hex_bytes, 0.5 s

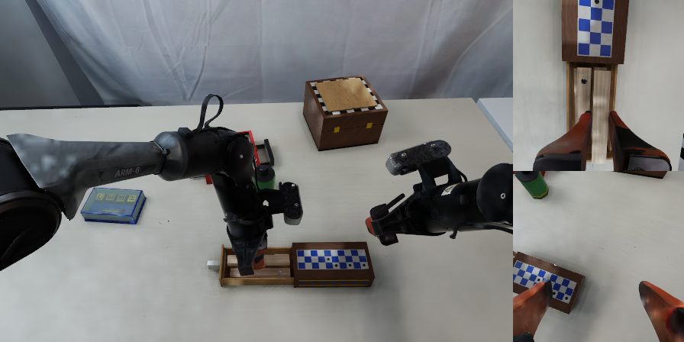R 219 454 317, -16 85 50, 95 0 31, 91. L -12 531 290, 17 97 -18, 0 -18 -98, 17. Camera 592, -2 73 68, 100 3 0

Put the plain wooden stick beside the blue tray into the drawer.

8008008008008008001517ED7E88A47EE818803FFF
